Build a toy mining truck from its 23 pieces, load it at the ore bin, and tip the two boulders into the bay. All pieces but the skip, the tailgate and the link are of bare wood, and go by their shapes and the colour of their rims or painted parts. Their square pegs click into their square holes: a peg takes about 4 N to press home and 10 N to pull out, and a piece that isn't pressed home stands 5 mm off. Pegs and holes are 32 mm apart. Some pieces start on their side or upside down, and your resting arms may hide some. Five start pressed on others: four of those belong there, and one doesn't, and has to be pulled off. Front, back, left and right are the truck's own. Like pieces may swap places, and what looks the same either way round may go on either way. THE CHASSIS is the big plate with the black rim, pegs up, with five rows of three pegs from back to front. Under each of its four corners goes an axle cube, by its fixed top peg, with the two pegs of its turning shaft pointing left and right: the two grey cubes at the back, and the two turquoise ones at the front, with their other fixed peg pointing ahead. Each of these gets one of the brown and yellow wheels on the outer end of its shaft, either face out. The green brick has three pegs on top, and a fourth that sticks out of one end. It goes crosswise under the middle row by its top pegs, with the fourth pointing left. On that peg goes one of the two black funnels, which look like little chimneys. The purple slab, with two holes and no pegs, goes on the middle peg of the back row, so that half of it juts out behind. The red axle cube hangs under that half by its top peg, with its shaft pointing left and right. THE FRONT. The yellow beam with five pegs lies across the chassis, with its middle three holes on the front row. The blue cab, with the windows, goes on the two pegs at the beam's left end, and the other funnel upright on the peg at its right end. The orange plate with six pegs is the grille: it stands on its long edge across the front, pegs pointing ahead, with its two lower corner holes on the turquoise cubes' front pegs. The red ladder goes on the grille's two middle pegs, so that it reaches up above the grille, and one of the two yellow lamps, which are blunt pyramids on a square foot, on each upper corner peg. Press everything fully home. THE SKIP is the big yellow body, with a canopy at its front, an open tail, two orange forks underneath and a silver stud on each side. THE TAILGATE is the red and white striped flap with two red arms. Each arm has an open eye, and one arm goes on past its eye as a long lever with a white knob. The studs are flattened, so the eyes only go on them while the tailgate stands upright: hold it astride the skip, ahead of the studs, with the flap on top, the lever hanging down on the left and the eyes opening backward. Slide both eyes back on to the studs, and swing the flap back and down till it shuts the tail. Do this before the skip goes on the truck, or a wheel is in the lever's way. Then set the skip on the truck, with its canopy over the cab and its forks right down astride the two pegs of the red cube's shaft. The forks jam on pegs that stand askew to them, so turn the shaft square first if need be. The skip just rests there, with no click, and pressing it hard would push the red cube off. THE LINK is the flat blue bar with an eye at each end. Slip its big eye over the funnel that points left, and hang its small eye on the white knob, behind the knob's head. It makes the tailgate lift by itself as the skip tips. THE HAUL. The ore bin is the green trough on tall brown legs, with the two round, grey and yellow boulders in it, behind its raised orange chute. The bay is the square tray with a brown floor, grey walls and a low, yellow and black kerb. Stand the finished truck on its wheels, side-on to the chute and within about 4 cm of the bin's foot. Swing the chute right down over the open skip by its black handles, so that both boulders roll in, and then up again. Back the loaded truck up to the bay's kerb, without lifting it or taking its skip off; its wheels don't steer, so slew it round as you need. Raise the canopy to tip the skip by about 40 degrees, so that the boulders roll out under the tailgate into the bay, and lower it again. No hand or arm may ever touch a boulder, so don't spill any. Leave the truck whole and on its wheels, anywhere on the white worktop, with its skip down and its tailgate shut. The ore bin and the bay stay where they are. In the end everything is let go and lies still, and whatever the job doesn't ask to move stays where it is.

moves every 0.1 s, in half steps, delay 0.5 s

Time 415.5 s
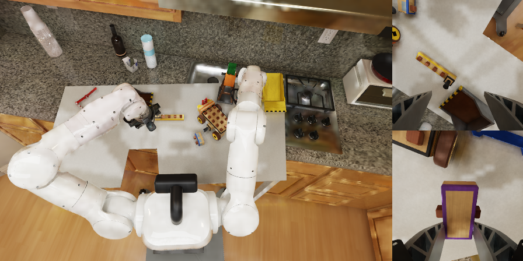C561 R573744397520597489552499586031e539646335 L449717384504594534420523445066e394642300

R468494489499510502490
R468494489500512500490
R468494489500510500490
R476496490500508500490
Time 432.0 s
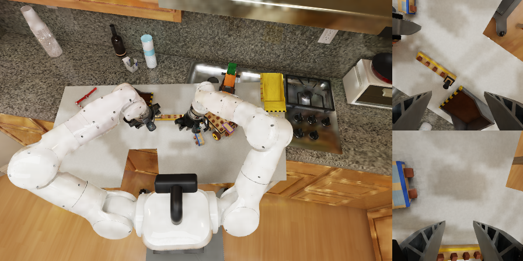C561 R486746389465594500412467466037e556644330 L449717384504594534420523445066e394642300

R476504517514464507500
R478506518514464507500
R476504522516466508500e476506513
R478504522516466508500e466496510
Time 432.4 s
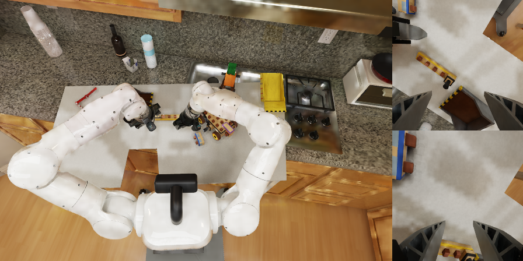C561 R481747391462593499426469441037e559652335 L449717384504594534420523445066e394642300

R485504526516466503500
R487504531518466504500
R486508533517466506500
R488506534517466506500
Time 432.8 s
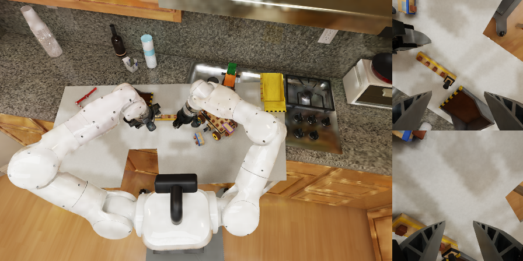C561 R476748395458591499446474420037e558655339 L449717384504594534420523445066e394642300

R490506542518468504500
R495506547518468504500
R499504533510482503500
R504502529505492503500
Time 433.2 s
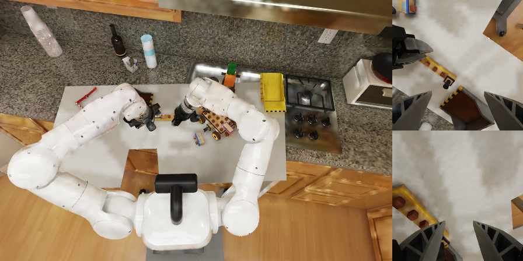C561 R472748400454589499469483406037e552657341 L449717384504594534420523445066e394642300

R503502526504492502500
R506504528504492500500e477516511
R506502525504494500500
R504502520504496502500
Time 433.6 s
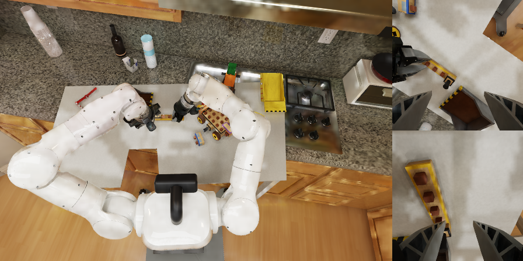C561 R470749408451587499492494401037e547661345 L449717384504594534420523445066e394642300

R504504515502496501500
R505504513502496501500
R504502515502496501500
R504502515502496501500
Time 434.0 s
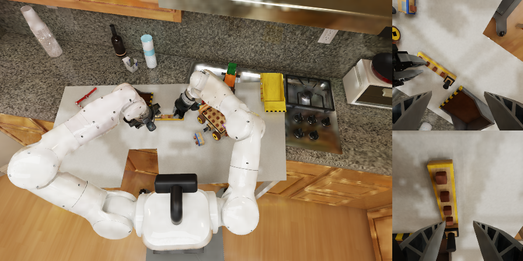C561 R471749413451587499498498400037e544665347 L449717384504594534420523445066e394642300

R502502510
R503502504
hold
R501504498
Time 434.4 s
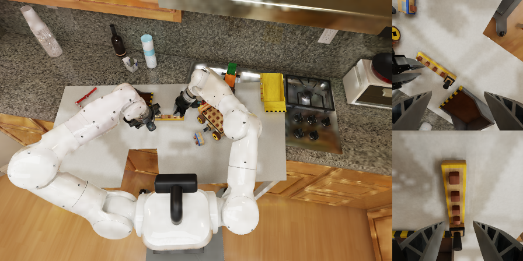C561 R471749416450587499501499400037e542667348 L449717384504594534420523445066e394642300

R501504498
R501504498
hold
hold
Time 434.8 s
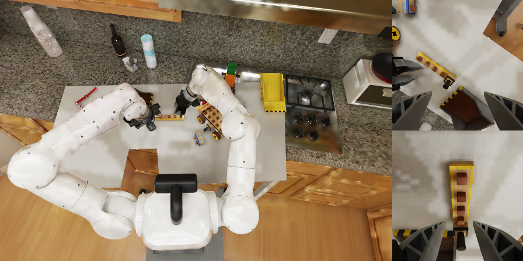C561 R472749418450586499502500400037e541669348 L449717384504594534420523445066e394642300

hold
R488516496
R478530494498498499500
R478530491
R483522498
R487516505
R487516500
R488512501
